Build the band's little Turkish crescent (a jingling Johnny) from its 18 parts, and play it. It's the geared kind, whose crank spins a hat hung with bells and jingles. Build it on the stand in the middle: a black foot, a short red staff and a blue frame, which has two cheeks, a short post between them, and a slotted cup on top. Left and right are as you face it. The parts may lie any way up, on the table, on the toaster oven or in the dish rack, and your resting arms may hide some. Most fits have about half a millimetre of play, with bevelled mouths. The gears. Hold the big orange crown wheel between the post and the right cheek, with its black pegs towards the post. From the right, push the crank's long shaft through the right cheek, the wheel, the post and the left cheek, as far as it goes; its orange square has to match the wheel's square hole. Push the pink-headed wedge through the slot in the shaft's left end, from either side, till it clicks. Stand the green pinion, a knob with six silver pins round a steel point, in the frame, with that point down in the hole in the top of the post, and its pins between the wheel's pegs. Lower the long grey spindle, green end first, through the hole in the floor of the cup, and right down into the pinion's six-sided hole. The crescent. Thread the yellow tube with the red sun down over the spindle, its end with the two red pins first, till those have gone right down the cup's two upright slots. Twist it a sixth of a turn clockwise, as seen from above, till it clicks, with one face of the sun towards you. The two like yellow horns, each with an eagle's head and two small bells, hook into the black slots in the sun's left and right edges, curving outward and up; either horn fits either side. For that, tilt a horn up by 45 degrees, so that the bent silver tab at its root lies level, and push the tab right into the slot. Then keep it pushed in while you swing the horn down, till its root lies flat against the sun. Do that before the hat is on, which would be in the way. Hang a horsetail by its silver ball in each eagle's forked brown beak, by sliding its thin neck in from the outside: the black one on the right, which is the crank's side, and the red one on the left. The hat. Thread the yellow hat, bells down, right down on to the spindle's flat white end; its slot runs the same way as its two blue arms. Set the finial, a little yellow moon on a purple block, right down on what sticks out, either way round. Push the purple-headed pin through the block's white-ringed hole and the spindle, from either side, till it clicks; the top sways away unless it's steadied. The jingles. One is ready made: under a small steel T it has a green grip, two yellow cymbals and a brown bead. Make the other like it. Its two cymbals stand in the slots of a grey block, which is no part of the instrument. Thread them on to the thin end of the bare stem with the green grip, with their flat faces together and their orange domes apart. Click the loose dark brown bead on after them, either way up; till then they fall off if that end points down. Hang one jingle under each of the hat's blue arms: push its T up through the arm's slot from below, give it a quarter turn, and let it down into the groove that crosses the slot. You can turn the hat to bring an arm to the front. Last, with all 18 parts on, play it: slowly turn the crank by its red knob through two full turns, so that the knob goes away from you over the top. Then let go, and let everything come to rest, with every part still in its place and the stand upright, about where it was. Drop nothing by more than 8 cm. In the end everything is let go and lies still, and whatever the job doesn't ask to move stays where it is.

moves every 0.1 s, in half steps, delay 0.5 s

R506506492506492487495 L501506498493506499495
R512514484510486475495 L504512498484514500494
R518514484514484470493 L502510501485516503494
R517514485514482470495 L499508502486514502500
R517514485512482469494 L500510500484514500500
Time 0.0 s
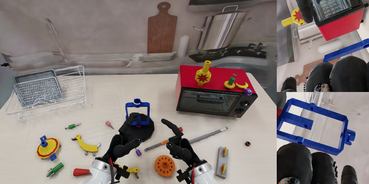C547 R519633313410458513501469405089e584611203 L503623312597478511494521598091e423611205

R518512486514484470495 L503510500483516502500
R518512484514484470493 L502510501485516503493
R518516484514482470495 L500510500485514503493
R519516482512482471494 L500510500483514502494
R518514484512484471500 L501510498484516500500
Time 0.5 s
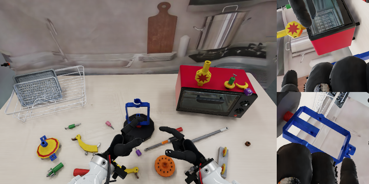C547 R522638309402482495509478403077e592607205 L504627312598479501507536593082e419610208

R518514484514482470493 L500510500484516500495
R518516481512482469495 L500514500483514502500
R520516485512482469494 L499512502485514503500
R518514484512482471495 L500512500483516502500
R519514482512482471493 L500512500483516502493
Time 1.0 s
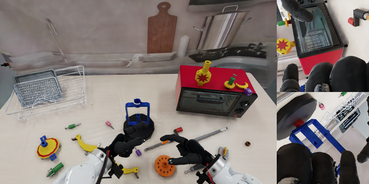C547 R526642304403510479519486403064e601602208 L505629311597479490520550585071e415609213

R520514485514482470495 L501514498483514502493
R519516482514482470494 L501514498483514502494
R519514482512484471500 L502514497483516502500
R519514482512484471494 L501514498483516502500
R521516483512482471495 L501514498482516504500
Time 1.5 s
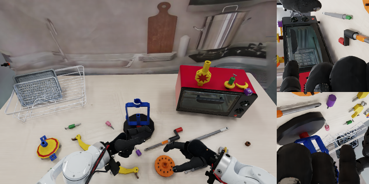C547 R531647299414539467532489406050e607596210 L506632310595478479530562572064e413609219

R520514485511482473493 L498512499485514503493
R516512487509486476495 L500510500489512501493
R510508490506490482500 L501510498489508501500
R505504494505494491500 L501506498493504502500
R505504494505494491495 L501504498494504501500
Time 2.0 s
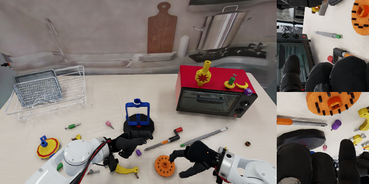C547 R536651295434564461544490411039e612591211 L506636309592475470538573556057e412608227

R508506493504492488495 L501506498493506499500
R509508492504492488500 L501506498492508501500
R507508491504492488500 L501506498492508501500
R505506491504494488500 L503504500494506501500
R502504494502496494500
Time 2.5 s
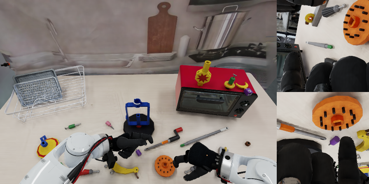C547 R538653293447575460550489414032e615587213 L506637309590474466541578548049e412608231

R501500496
R500500497
hold
hold
hold
